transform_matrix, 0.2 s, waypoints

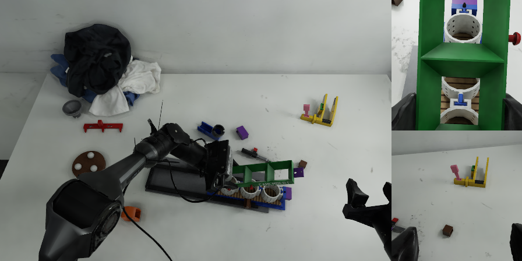R 235 -324 262, 90 -12 -41, -12 -99 1, 63. L 341 -78 98, -12 -76 -64, -99 15 2, 56. Camera 18 25 774, 57 0 -82, 0 -100 0
right matrix: 0.413 -0.122 0.903 0.235 -0.043 -0.992 -0.115 -0.324 0.910 0.009 -0.415 0.262; gripper: 0.063
left matrix: -0.080 -0.989 -0.123 0.341 -0.633 0.146 -0.760 -0.078 0.770 0.017 -0.638 0.098; gripper: 0.056

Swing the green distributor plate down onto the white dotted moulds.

right matrix: 0.412 -0.122 0.903 0.235 -0.042 -0.992 -0.115 -0.324 0.910 0.010 -0.414 0.263; gripper: 0.064
left matrix: -0.079 -0.986 -0.144 0.339 -0.625 0.161 -0.764 -0.074 0.776 0.029 -0.630 0.098; gripper: 0.045
